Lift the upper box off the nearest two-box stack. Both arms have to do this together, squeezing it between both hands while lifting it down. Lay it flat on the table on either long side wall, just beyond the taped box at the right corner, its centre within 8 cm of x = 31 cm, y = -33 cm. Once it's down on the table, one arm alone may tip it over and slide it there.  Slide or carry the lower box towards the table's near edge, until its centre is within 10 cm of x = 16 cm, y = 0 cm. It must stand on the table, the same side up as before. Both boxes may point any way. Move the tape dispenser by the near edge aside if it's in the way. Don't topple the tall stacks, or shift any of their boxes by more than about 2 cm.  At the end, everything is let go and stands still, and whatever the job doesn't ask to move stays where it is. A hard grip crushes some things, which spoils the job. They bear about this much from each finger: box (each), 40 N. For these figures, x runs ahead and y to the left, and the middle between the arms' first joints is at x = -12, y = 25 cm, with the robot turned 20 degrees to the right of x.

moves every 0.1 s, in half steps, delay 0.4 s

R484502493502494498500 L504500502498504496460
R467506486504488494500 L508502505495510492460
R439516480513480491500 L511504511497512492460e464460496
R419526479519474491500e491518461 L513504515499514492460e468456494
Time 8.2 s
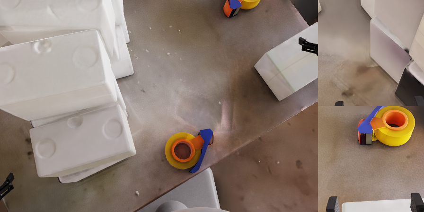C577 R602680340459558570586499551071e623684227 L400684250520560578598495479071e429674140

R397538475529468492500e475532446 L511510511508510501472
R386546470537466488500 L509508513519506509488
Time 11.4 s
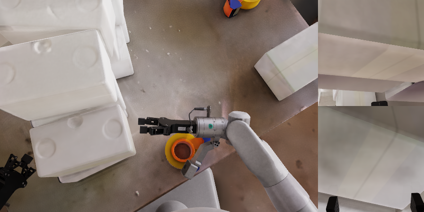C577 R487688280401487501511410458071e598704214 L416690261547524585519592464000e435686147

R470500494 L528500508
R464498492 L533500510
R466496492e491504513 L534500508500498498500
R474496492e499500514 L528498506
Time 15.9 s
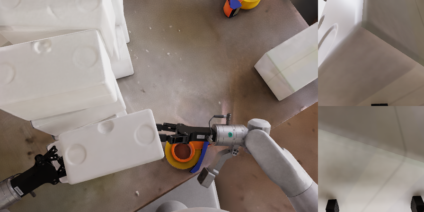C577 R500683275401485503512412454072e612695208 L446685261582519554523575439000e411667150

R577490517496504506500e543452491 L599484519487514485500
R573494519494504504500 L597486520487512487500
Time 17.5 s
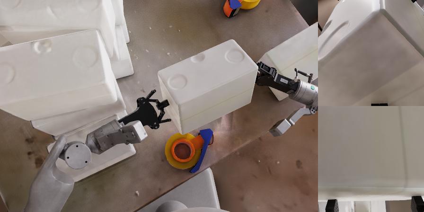C577 R557689321408497539503400501072e633670220 L506689297581521554548529417000e412691195

R457528547474492470500 L530528524486478501500
R455530543474490470500 L529530520484480501500
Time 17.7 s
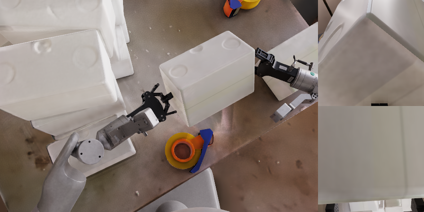C577 R558693330409512541494402516072e634665228 L509694303575526561556524421000e417696198

R451534537474488468500 L529534514484480501500
R450536533476488466500 L527536514486480501500
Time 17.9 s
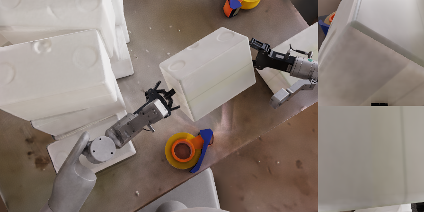C577 R558699337412528539483406530072e633664235 L510699307568532566563520425000e422699200

R450542525480488467500 L532542506484484501500
R451548519480486467500 L532550502484484503500
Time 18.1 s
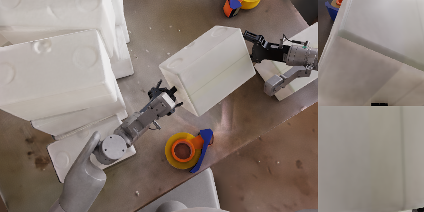C577 R558704343417544535471413540072e629665243 L512704309561538569569516430000e427701202

R455552509482486471500 L532550494484488503500
R456550503486486475500 L535548490484492501500
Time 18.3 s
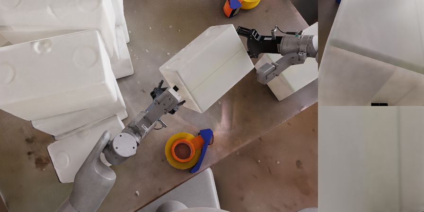C577 R557710348424559528459423549072e624666251 L513709311554544572575514435000e433704203

R464548498489488481500 L533546490486496499500
R468544494491490487500e462488534 L531546488488500499500
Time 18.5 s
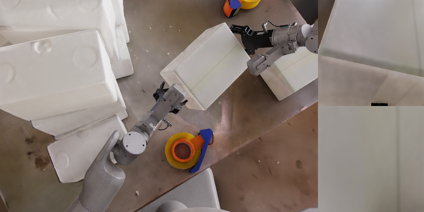C577 R556716351434571522448435555072e618666259 L514715312547551572579511440000e438706203

R470534492494490496500e476486522 L523536489490504499500
R473526490496492500500 L522524493492506497500
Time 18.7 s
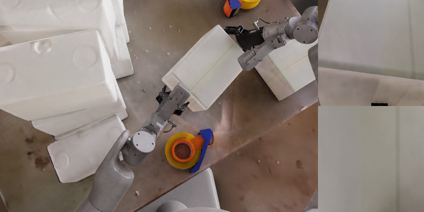C577 R556723352443581515439446558072e612666265 L515722311542557571582510443000e443707203

R486512499498496502500 L513512491496506498500
R502506506500498500500 L505506484498504500500
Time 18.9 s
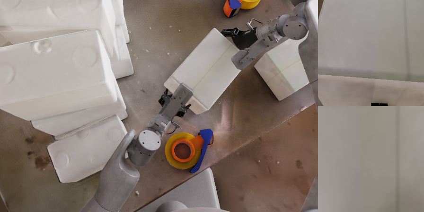C577 R556727353449585511434452558072e608666268 L516726310540560569583508445000e446708203

R507502513 L499500480
R513500517 L493504478
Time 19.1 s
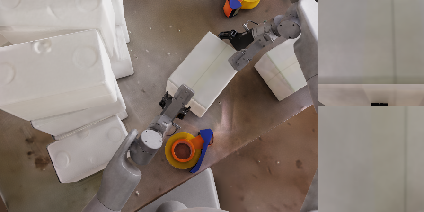C577 R555731353452587508431456558072e606664270 L517732309539564566583506444000e447708203

R505498512e493484512 L495506486
R500498506e500486506 L498502494
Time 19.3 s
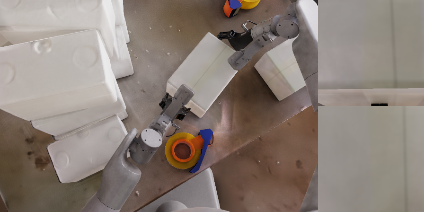C577 R555733353451587507431456558072e605664271 L517734308540565564582506443000e446708203

R504498502
R504498502 L500504496
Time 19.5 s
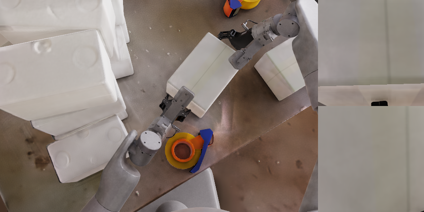C577 R556733354451587507431456557072e603664272 L517733307541565564581506442000e445708202

L500504496
L502504496
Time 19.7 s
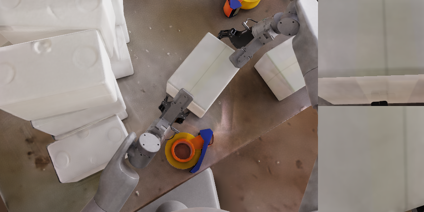C577 R556733355451587507431456557072e603663273 L516733306541565564581506442000e444708201

hold
hold
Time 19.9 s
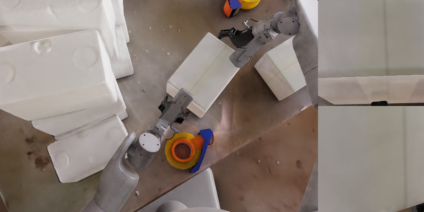C577 R556733355451587507431456557072e603662273 L516733306541565564581506442000e444708201

R505486508506496498500 L502496494494502494500
R509470517512492497500 L503492490491506487500
R508438525518490495500 L515480481487510479500
R504414528520490495500 L530472472486512471500
R483390515520492495500 L541446449491516461500
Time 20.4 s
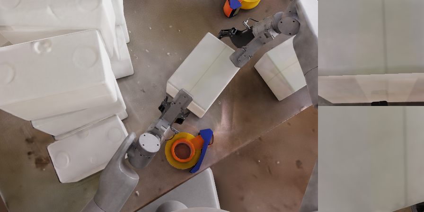C577 R556733355451587507431456557072e603662273 L516734305541565564581505442000e444708201

R464378496518494493500 L547432429493518453500
R437394460516496495500e546460477 L505420424501516458500
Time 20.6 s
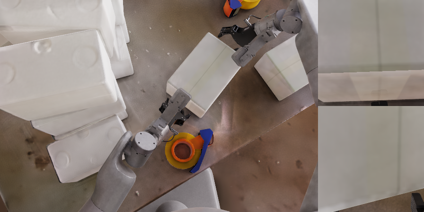C577 R557730357452587510429455554072e604661273 L517733304546566560580499440000e444708201

R420416437512500495500e544464477 L461414429506512464500
R416450412507500492500 L419422445510506475500
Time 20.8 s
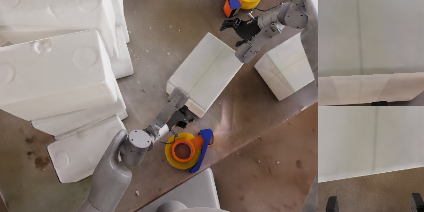C577 R558722359453587514426453548072e606658273 L521730300556563554576487437000e443708201

R412466404504502494500 L401432455513504481500
R413492396500504494500 L388444463513502487500
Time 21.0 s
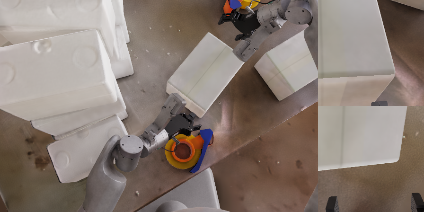C577 R552708358455587520424451543072e611654271 L526720291573550547566470431000e440707194

R413506392500504494500 L382456468513500493500
R415520390499504492500e491494509 L378464472512500497500
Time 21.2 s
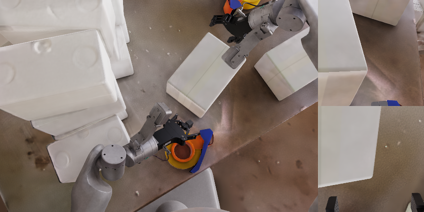C577 R543700351457587524424451543072e615651268 L521711284580539545558464427000e434704186

R417528388499504492500e481492519 L377468474512500497500
R423536393499504492500 L373476478512498499500
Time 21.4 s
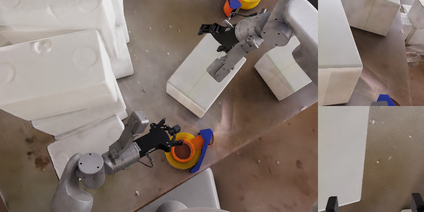C577 R534697341459588526424452544072e616651267 L511703279584531545554463424000e426699178

R427546391497506492500 L371484477512496503500
R448568402495508486500 L371490479512496505500
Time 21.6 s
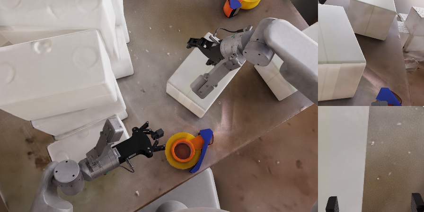C577 R528697333461588527424453546072e617651267 L502699277585527546553465423000e421694173

R465584416495510482500e444502534 L371492479512496505500
R491584453495508482500e456492529 L369500479513494509500
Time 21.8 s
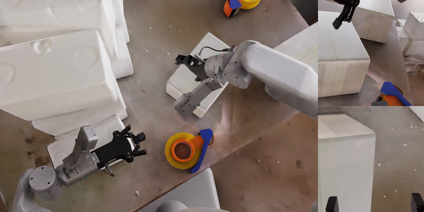C577 R518702320466590527425457549072e614651269 L487694273586521546551469420000e415686165

R513570489499504482500 L369506479515494511500
R517554509501506486500 L371518477515494515500e483462483
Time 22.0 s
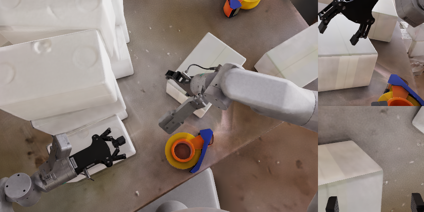C577 R513705312469591528425459552072e611652271 L477692271586520548552472419000e414682161

R512546507499502488500 L371526477515492519500e477456486
R513534511499502492500e483476513 L378544470514490527500
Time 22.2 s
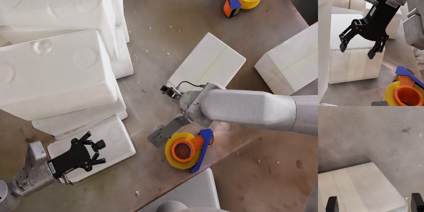C577 R510716302478594527425466557072e604653275 L461690268585519549553478418000e413678157

R515526515498500494500e489466511 L382554468518488531500
R520506533504500496500 L402568467519488539500e506478476
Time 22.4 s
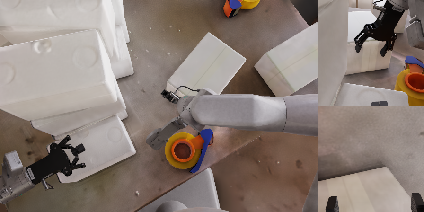C577 R511721302483595528424470558072e602652276 L451691266584519551554483418000e413677156

R518498535 L418578469519486547500e510472467
R523500544506508500500 L448580467513486551500
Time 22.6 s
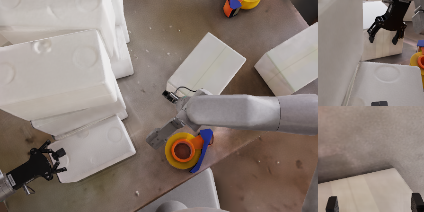C577 R513726303487595528424473559072e600653277 L438693264581521554557492418000e411672154

R525500552510514503500e510482499 L470574474513484553500
R532500566512516503500e512482497 L493556482513484553500e564498446
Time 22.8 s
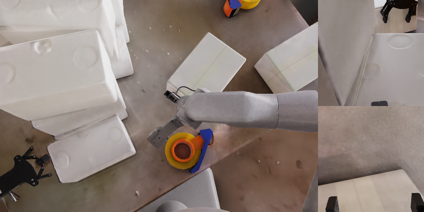C577 R515729305489596527423475559072e600649278 L424700260575528560561509421000e412671152

R541496577514518501500 L503544486513484551500e574502449
R545498581516520503500 L511532487509488545500
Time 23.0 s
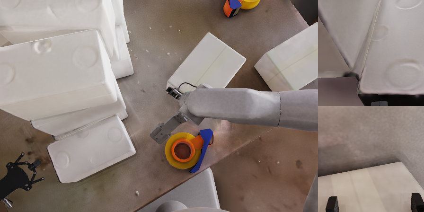C577 R516729307490596527423475559072e601649278 L417707258568535564561522424000e412669150

R545500577516520503500 L512518495507488539500
R549502575514520503500 L510508501506492532500
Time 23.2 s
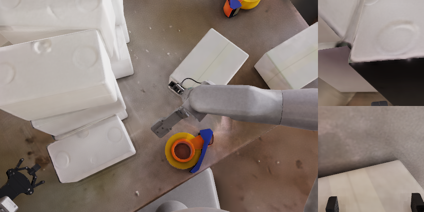C577 R519730313490594532427471562072e602647278 L413717255552547571558542430000e420670144

R549502575514520503500 L510502501504494526500
R551502574516520501500 L508502501503494516500
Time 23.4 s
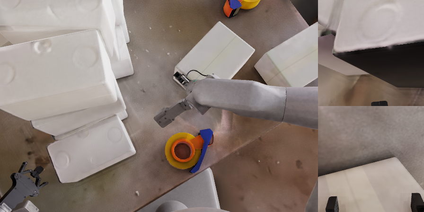C577 R522729321491592537431467565072e603647277 L413721254539553576552555435000e427670139

R554500570516520501500 L508500501503496508500
R556500568514520501500
